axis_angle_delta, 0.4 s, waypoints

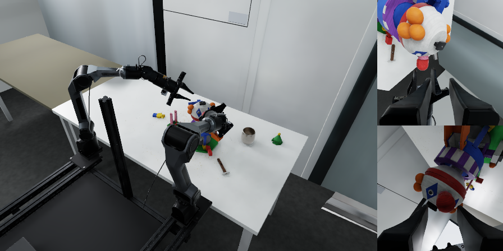R 349 -158 246, 61 61 -50, -78 36 -52, 42. L 344 -59 316, 49 -71 -51, 70 -3 72, 27. Camera -458 -636 948, 63 45 -63, 59 -81 1

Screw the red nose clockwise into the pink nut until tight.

right position: -0.3 0.1 -0.3; rotation: 0.66 0.57 -0.49 13.1
left position: 0.0 0.0 0.0; gripper: 2.6
